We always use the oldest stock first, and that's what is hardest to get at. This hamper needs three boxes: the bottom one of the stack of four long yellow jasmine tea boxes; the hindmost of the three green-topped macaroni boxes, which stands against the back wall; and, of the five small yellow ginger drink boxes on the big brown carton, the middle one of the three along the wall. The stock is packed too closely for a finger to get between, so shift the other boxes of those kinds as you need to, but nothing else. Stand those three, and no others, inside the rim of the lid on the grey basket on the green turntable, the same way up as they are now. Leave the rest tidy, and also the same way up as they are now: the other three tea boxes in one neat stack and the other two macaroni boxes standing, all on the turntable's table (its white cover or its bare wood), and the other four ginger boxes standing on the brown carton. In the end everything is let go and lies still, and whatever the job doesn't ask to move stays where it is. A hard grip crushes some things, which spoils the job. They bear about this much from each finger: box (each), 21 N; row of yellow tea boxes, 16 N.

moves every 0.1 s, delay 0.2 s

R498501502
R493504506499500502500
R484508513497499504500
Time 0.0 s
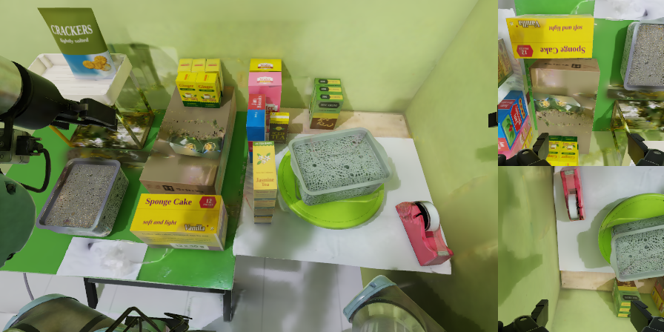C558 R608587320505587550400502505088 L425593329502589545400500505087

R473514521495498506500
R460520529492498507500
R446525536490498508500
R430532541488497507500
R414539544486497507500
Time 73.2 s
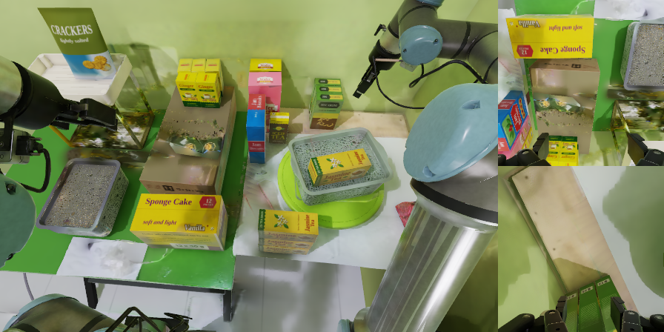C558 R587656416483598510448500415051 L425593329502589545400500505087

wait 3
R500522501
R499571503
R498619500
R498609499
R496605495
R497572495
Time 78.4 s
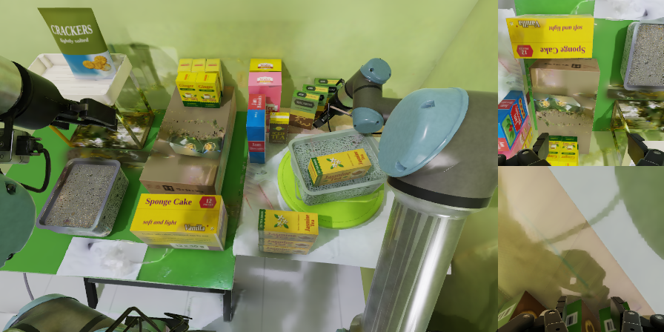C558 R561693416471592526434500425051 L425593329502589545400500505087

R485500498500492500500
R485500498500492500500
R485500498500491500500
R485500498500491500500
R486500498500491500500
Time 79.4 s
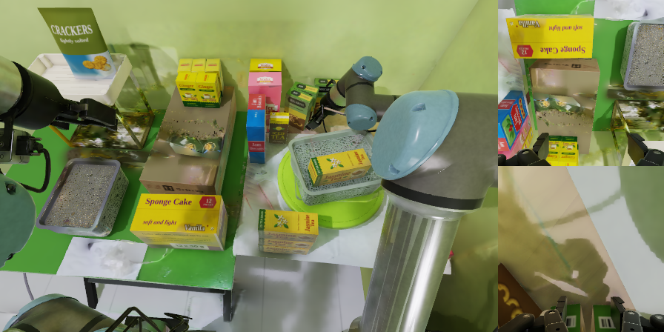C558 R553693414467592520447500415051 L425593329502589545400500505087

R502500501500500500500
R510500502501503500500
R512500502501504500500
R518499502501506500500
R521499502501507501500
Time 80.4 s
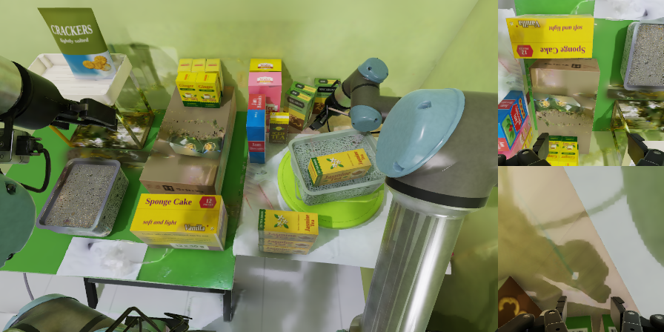C558 R557693415467592522443499418051 L425593329502589545400500505087

R522498503501508500500
R520498502501507500500
R521498503501507500500
R522497503501508501500
R520498503501507501500
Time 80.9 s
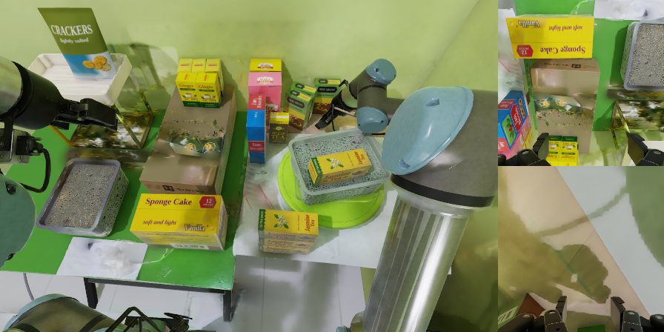C558 R563693415469592525437500422051 L425593329502589545400500505087

R520498504501506501500
R519498504501504501500
R518498505
R518498505
R517498506
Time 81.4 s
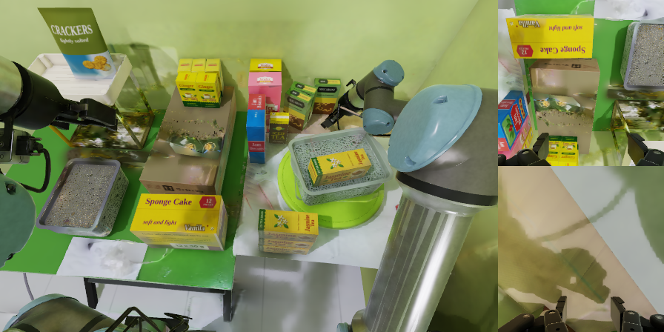C558 R569693416470591527432500426051 L425593329502589545400500505087

R516499506501501501500
R514500505
R511500504
R508500506
R505499507501501500500
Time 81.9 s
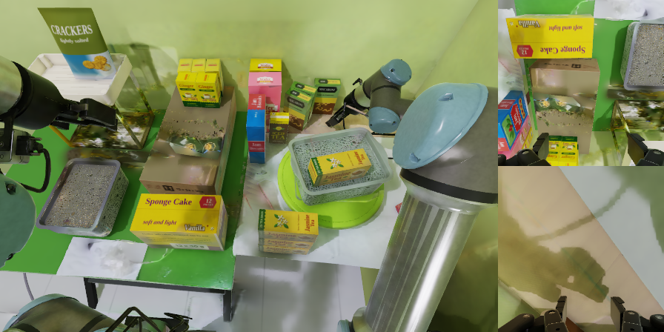C558 R574692417469591528431500427051 L425593329502589545400500505087

R503499509
R502500509501502501500
R501500509
R501500509
R501499508
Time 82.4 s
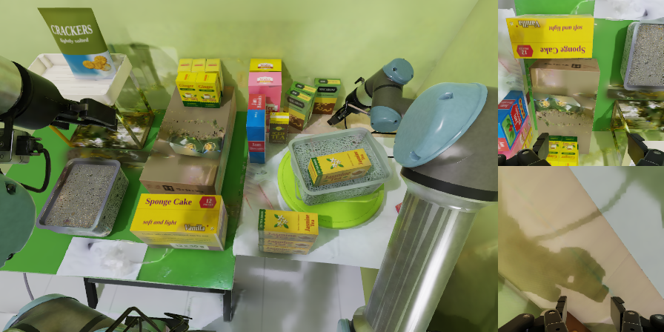C558 R575692419469591529431500428051 L425593329502589545400500505087

R501499507
R501499506
R500500506500501500500
R500500505
R500500505
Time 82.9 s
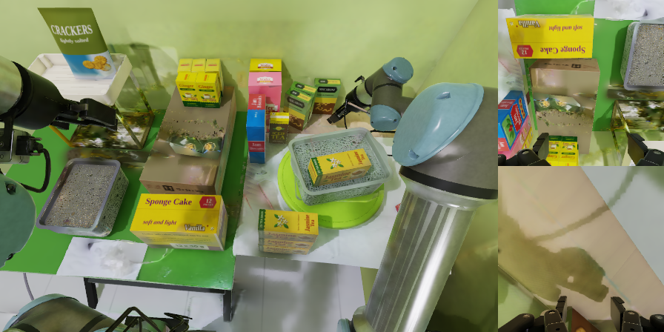C558 R575692421469590530430500429051 L425593329502589545400500505087

R500500505
R500500505
R500500505500501500500
R500500505
R500500505
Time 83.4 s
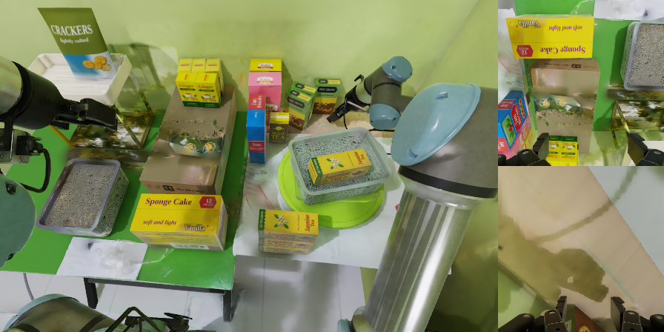C558 R575692423469590530429500429051 L425593329502589545400500505087

R500500505501501501500
R500500505
R500500505
R501499504
R501499503
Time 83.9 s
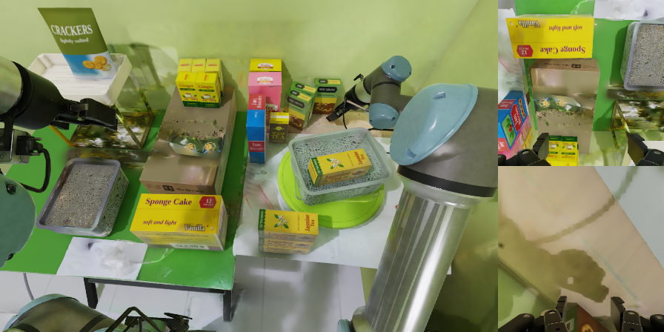C558 R575692424469590531429500430051 L425593329502589545400500505087

R501499502
R501499502
R501500502
R501500502
hold
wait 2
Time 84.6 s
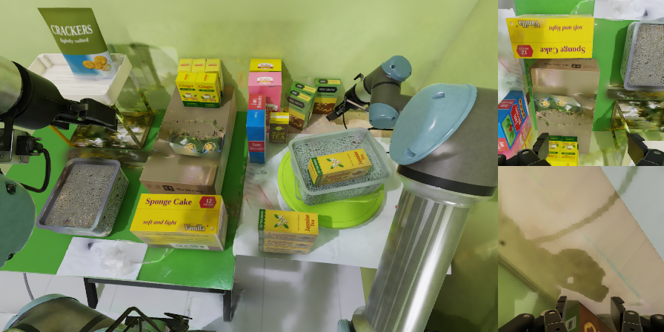C558 R575692424469590531429500430051 L425593329502589545400500505087

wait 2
R496500501
R492501503
R488501500499498499500
R485501497499496499500
R484501494499495499500
R483501492499494499500
R482500490499494499500
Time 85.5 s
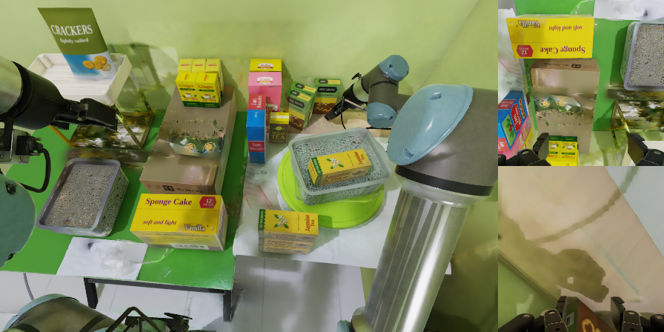C558 R573692425469590530430500429051 L425593329502589545400500505087

R482500489499494499500
R482499488499494498500
R482499488499494498500
R482499488499494498500
R483499489499494499500
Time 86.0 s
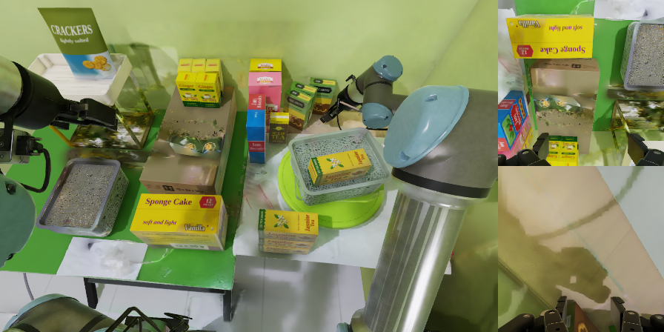C558 R568693422468591528434500425051 L425593329502589545400500505087

R486499491499495499500
R489499492499497499500
R490499494
R496499497500500500500
R501499499500502501500
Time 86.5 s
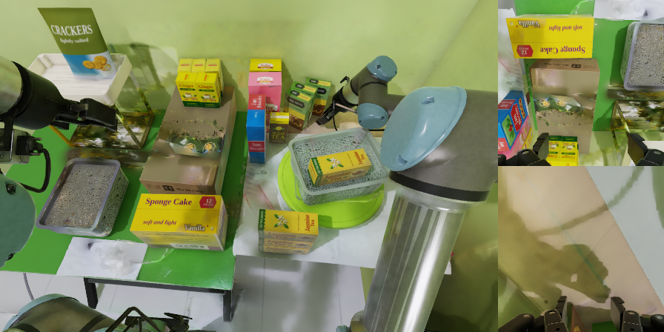C558 R564693420468591526438500422051 L425593329502589545400500505087

R505499502501503501500
R506498503501503502500
R507498504501503501500
R506497504501503501500
R505497504501503501500
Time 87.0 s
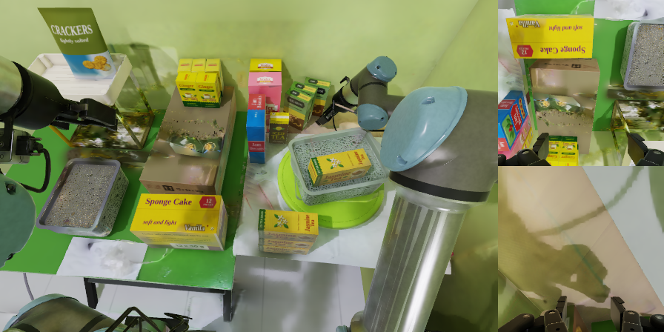C558 R564693420468591527436500423051 L425593329502589545400500505087

R504497505501503501500
R503497505501503501500
R503497505
R503497504
R502497504500502501500
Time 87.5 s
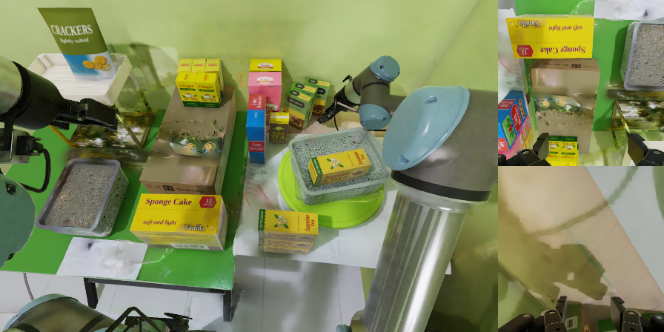C558 R566692421468590529434500425051 L425593329502589545400500505087

R502498504
R502498503
R502498503500502501500
R502498503
R502498503
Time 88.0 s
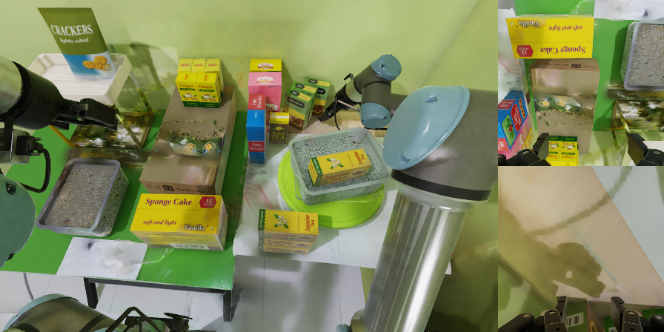C558 R566691423467590529433500426051 L425593329502589545400500505087

R502498503
R502498503501501501500
R502498503
R502498503501502501500
R502498503
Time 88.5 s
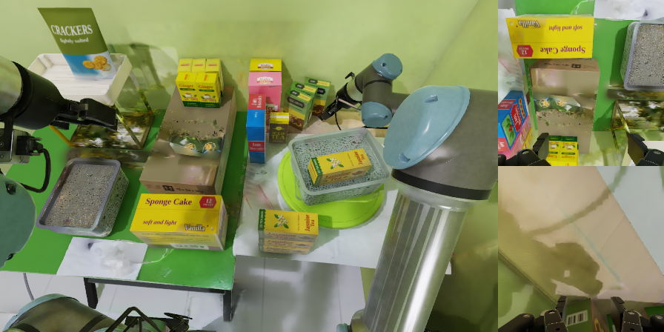C558 R567690424467590530432500427051 L425593329502589545400500505087

R501498502
hold
hold
hold
hold
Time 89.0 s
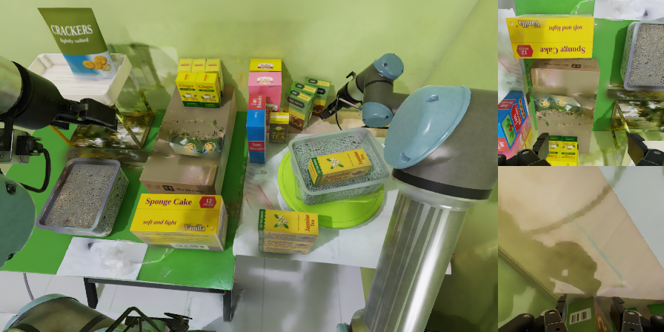C558 R567690424467589531431500428051 L425593329502589545400500505087

R499499504500503500505
R498499507501506500505
R496498511501508500505
R494498513501509500505
R492499511501507501500
R491499508500505501500
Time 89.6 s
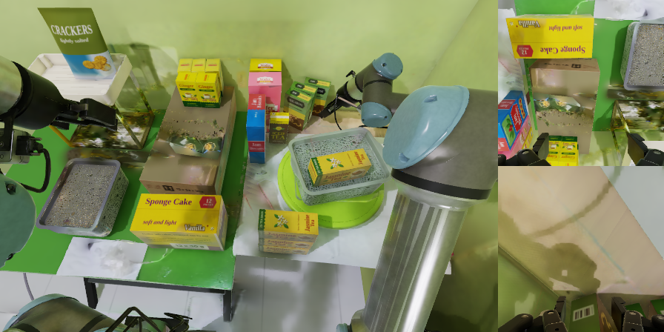C558 R567689426468589533428500431055 L425593329502589545400500505087

R489500505500503501500
R488500503
R488501502
R488501501
R489501497500496500500
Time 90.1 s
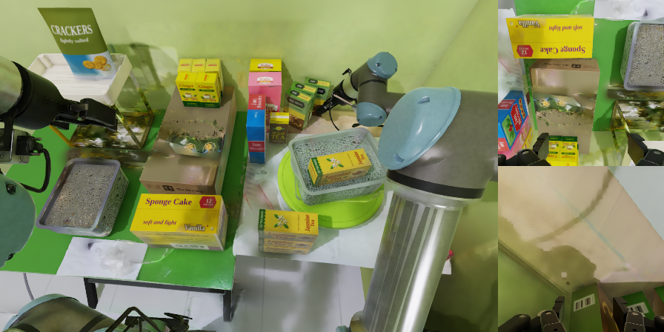C558 R565689428469588535424500435056 L425593329502589545400500505087

R490501493500493500500
R491501489500489499500
R491501486499487499500
R492500486499487498500
R493500488498488498500
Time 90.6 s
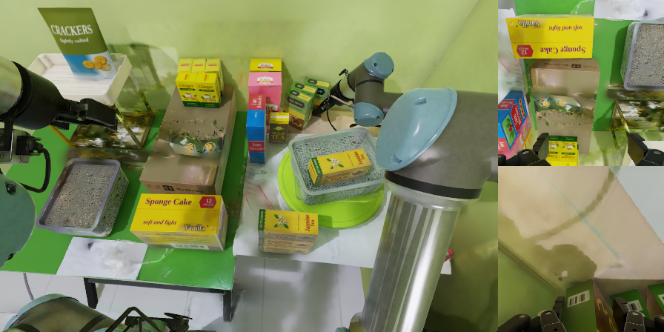C558 R562689428468588534427500432056 L425593329502589545400500505087

R494500489497489497500
R494500490497490497500
R496499493498493497479
R497499495498495498479
R498499497499497499479
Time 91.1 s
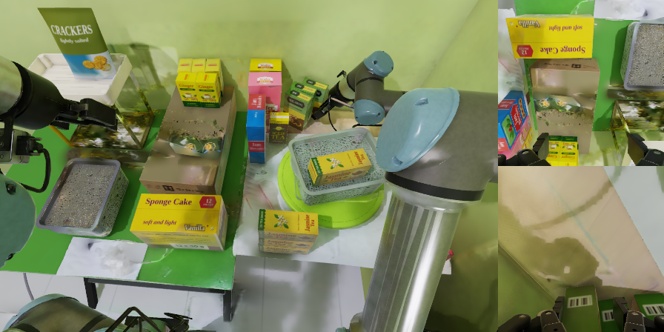C558 R560689424466590528436500423056 L425593329502589545400500505087

R498498499
R499498499500499499486
R499498500
hold
hold
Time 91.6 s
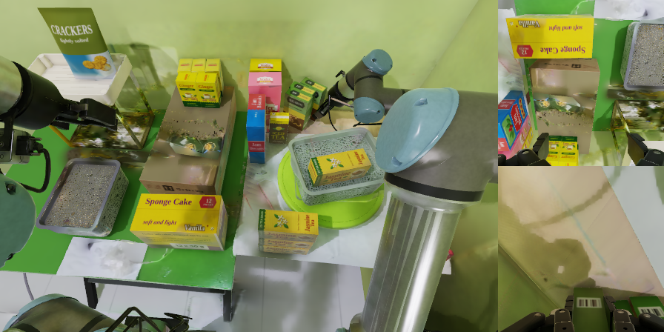C558 R560689423466591526438500422035 L425593329502589545400500505087

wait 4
R505501497
R509501495
R513501492
R517502489
R518501488
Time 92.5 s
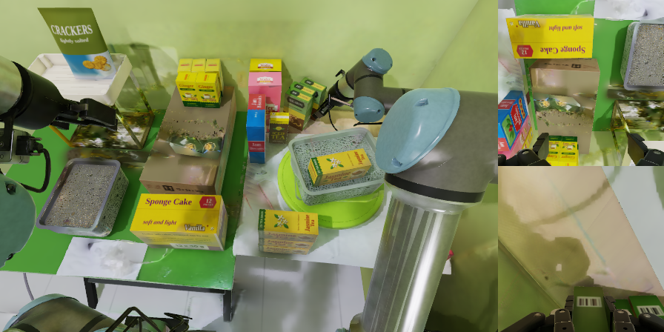C558 R560689423467591526438500421035 L425593329502589545400500505087

R519501488
R519501488
R520501488
R520501488
R520501488
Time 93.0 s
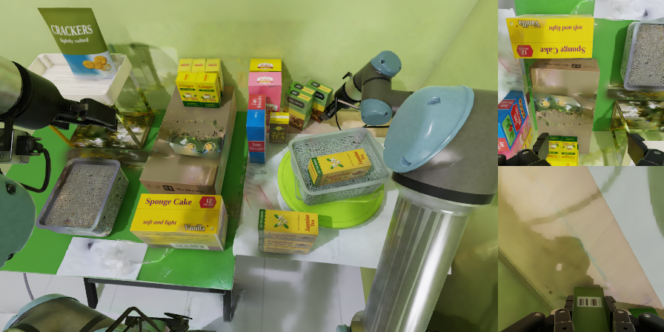C558 R566689420467591526438500421035 L425593329502589545400500505087

R520502488
R519502488
R515501490500500501525
R510500493500500501525
R506500496500500501525
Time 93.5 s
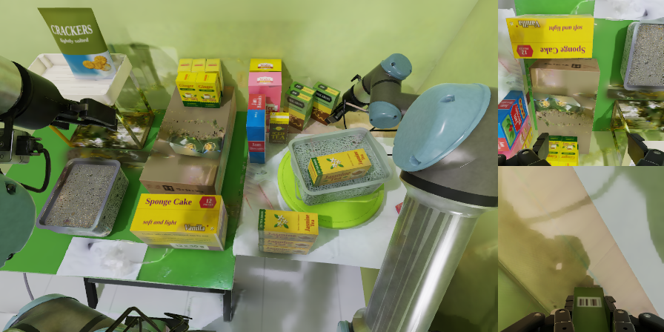C558 R571689417467591526438500421035 L425593329502589545400500505087

R503500497499500500525
R502495498499500500518
R502490498
R502484498
R502479499499500499500
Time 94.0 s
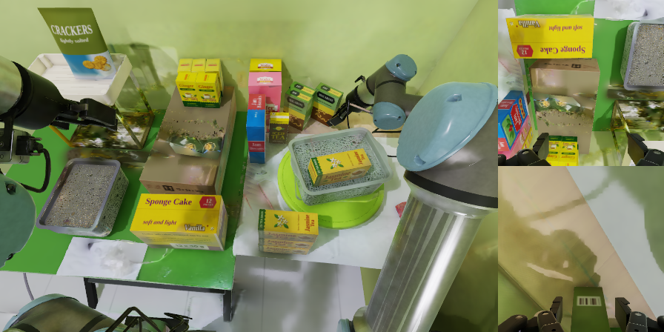C558 R573688415467591526438500421060 L425593329502589545400500505087

R502477499
R502478499
R502478499499499499500
R501478498
R501477498499499499500
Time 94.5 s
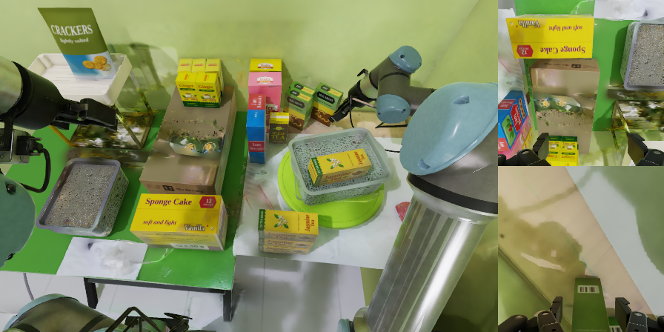C558 R573682415467591525438500421060 L425593329502589545400500505087

R501476498
R501476499499499498500
R501477499
R501477499
R501477499
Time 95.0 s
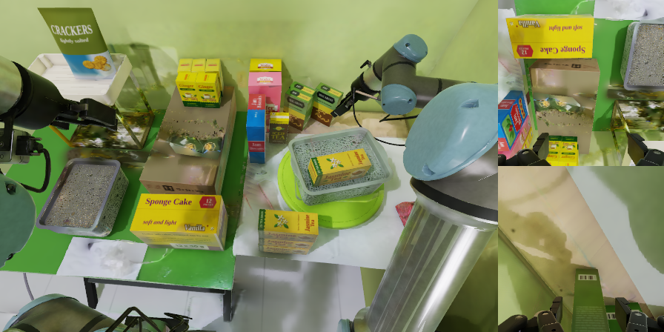C558 R574675415468592524439500421060 L425593329502589545400500505087

R501477499499499499500
R501477499
R501476498498499499500
R501478498
R497480502
